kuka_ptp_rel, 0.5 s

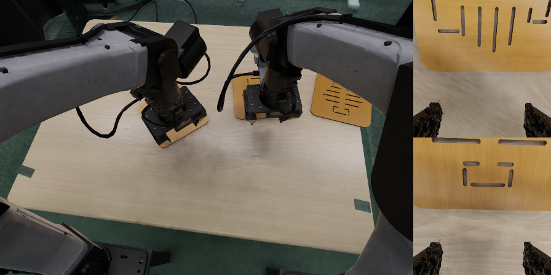R joints 22 115 84 -58 0 12, 347 -85 41, 1 1 -100, 18 -98 0, 65. L joints -23 99 67 -55 1 -64, 287 103 62, 4 -4 -100, 65 -76 6, 67. Camera 55 -12 547, 41 10 -91, 13 -99 -5

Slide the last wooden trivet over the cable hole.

R: GRIP(65.0)
L: PTP_REL {A1 -0.11, A2 0.14, A3 0.06, A4 -0.03, A5 -0.19, A6 0.02}
L: GRIP(65.4)
